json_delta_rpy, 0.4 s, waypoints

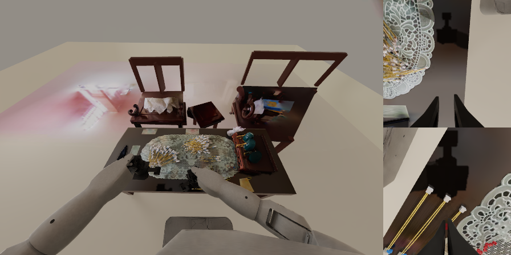R 371 39 38, 0 -1 -100, 84 55 0, 3. L 377 337 174, -1 0 -100, -100 2 1, 17. Base. Camera 158 59 914, 63 0 -78, 1 -100 0

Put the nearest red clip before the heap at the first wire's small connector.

{"right": {"position": {"x": -13.8, "y": 10.4, "z": -0.2}, "rotation": {"roll": -0.2, "pitch": 0.0, "yaw": -16.7}, "grip": 0.00}, "left": {"position": {"x": 0.2, "y": 0.3, "z": 0.2}, "grip": 0.20}, "base": {"forward": -0.1, "left": -0.1, "turn_left": 0.0}}
